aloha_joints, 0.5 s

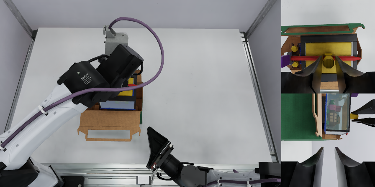R joints 81 75 6 69 32 -89, 161 -39 185, 64 77 0, 2 -1 100, 24. L joints -49 97 108 -68 -33 -35, 313 71 284, 71 2 -71, -3 -100 -5, 20. Camera 1 -7 860, 42 0 -91, 1 -100 0
[-0.848, 1.695, 1.889, -1.180, -0.584, -0.609, 0.22, 1.421, 1.303, 0.106, 1.200, 0.551, -1.558, 0.26]

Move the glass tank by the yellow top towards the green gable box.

[-0.839, 1.654, 1.773, -1.049, -0.596, -0.603, 0.00, 1.421, 1.303, 0.107, 1.200, 0.551, -1.558, 0.26]
